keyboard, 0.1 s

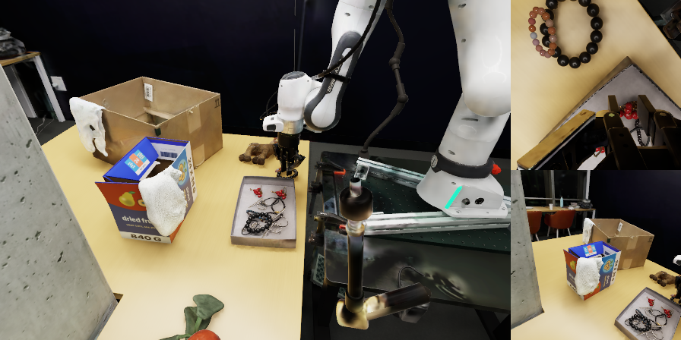R 114 595 855, 0 100 1, 63 1 -78, 25. Camera 683, 0 57 82, 100 0 0

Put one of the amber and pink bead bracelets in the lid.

> d1 w9 x1
